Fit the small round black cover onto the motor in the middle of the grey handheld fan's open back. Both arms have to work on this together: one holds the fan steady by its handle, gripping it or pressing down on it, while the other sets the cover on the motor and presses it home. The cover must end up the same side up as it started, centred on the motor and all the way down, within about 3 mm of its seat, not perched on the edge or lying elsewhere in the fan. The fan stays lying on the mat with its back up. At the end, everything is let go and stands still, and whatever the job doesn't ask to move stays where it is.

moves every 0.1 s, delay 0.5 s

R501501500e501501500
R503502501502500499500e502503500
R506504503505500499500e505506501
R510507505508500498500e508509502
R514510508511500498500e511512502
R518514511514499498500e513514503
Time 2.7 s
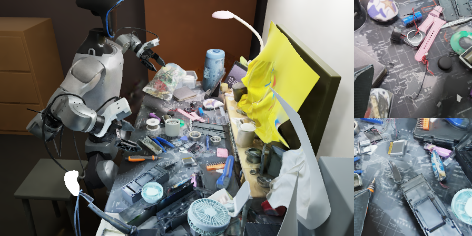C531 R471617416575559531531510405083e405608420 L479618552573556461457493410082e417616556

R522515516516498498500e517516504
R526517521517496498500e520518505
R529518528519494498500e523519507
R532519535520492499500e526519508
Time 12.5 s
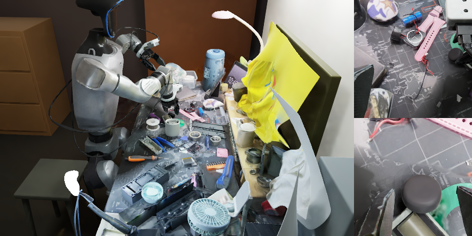C531 R493658523517593532587502451044e469605473 L479618552573556461457493410082e417616556

R499504500
R498502500
hold
hold
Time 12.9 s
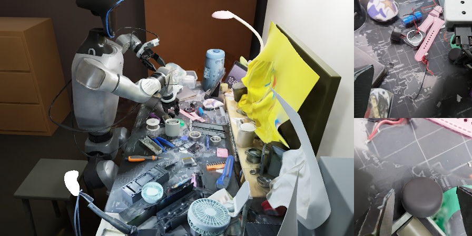C531 R493659523516593533587502450044e469606473 L479618552573556461457493410082e417616556

hold
hold
hold
hold
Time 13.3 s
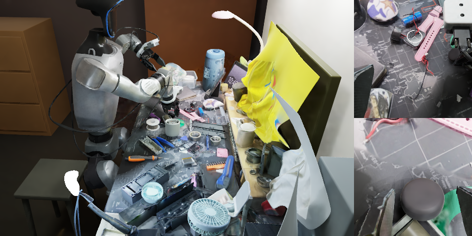C531 R493660523516593533587502450044e469606473 L479618552573556461457493410082e417616556

hold
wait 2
R499501500
R498503500
R498503500500500500492
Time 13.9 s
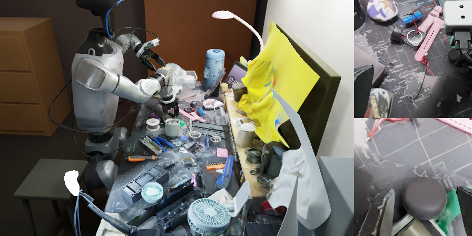C531 R492660523517593532587501451044e469606473 L479618552573556461457493410082e417616556

R500501500500500500492
R501499501501500500484
R501499501501500500486
R501499501501500499490
R501500501500500499493
R501500500500500500493
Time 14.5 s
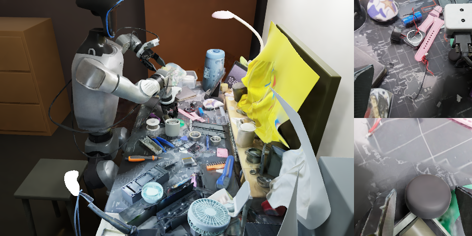C531 R492661523516593532587501452042e468606473 L479618552573556461457493410082e417616556

R501500499500501500493
R502494501
R502488503
R500490507502496500490
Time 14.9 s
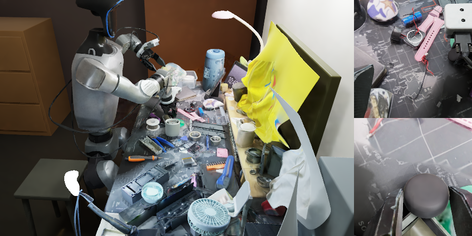C531 R492661523516593532588501452031e468607473 L479618552573556461457493410082e417616556

R496493512504492500490
R495497513505490499490
R498498511505491498490
R500500509504492498490
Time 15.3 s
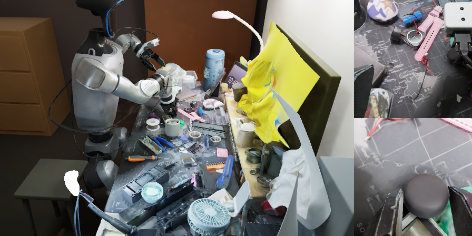C531 R492660523518593532587500451031e469606473 L479618552573556461457493410082e417616556

R500501509504492498490
R500503508503493498490
R501503507503494498490
R502503505502495498490
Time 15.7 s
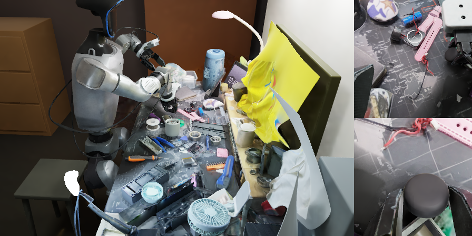C531 R491658526515592537591502458031e469605474 L479618552573556461457493410082e417616556

R501502506502495498490
R501502505502495499490
R500501504502497499490
R501503501
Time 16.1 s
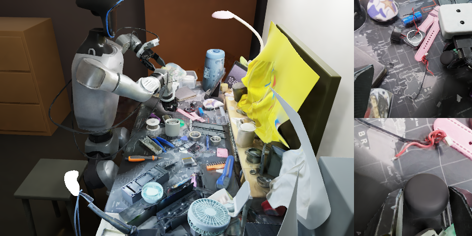C531 R491658529513589543594502467031e469605473 L479618552573556461457493410082e417616556

R501504500501498499490
R501506499
R501506498501498500490
R500505498
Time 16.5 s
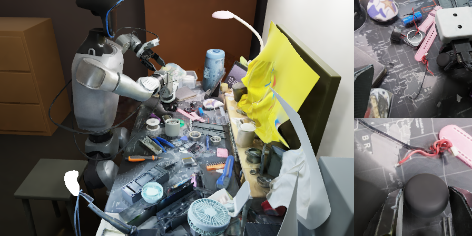C531 R491659531512588546596502472031e469605474 L479618552573556461457493410082e417616556

R500504498
R500505498
R500505497
R499505497
